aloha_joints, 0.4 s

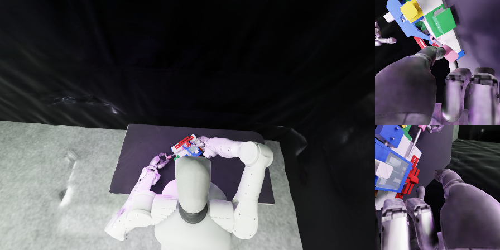R joints 130 -12 -62 99 24 -16 -3, 466 14 188, -9 79 -60, -69 38 61, 32, tips -40 -74 200, -36 -112 198, -18 -75 99, 1 -78 91, 19 -87 80. L joints -12 -36 82 108 -91 -6 -16, 402 194 60, 44 -77 -47, 72 61 -32, 15, tips -40 84 194, -40 108 195, -17 75 101, 3 76 93, 21 82 84. Camera -86 36 1324, 53 2 -85, 8 -100 2
[-0.216, -0.626, 1.424, 1.883, -1.590, -0.102, -0.287, 0.16, -0.040, 0.084, 0.194, -0.040, 0.108, 0.195, -0.017, 0.075, 0.101, 0.003, 0.076, 0.093, 0.021, 0.082, 0.084, 2.273, -0.210, -1.080, 1.727, 0.425, -0.284, -0.044, 0.34, -0.040, -0.074, 0.200, -0.036, -0.112, 0.198, -0.018, -0.075, 0.099, 0.001, -0.078, 0.091, 0.019, -0.087, 0.080]

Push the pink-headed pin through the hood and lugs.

[-0.214, -0.625, 1.423, 1.878, -1.591, -0.102, -0.285, 0.08, -0.040, 0.084, 0.194, -0.040, 0.108, 0.195, -0.017, 0.075, 0.101, 0.003, 0.076, 0.093, 0.021, 0.082, 0.084, 2.262, -0.199, -1.165, 1.689, 0.191, -0.220, 0.136, 0.36, -0.040, -0.074, 0.200, -0.036, -0.112, 0.198, -0.018, -0.075, 0.099, 0.001, -0.078, 0.091, 0.019, -0.087, 0.080]
